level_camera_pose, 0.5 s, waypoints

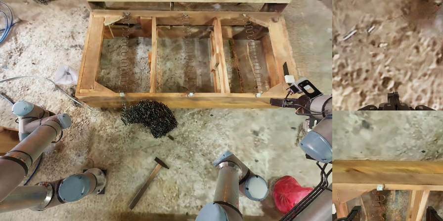R 495 633 233, -2 89 45, -100 -2 0, 88. L -667 1019 217, 0 100 -1, -96 0 -26, 2. Camera 1044, 1 96 28, 100 -1 0
R624658308498589545400498500088 L333755304500600499404500474002

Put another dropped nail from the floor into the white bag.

L336732348496599511406500466000
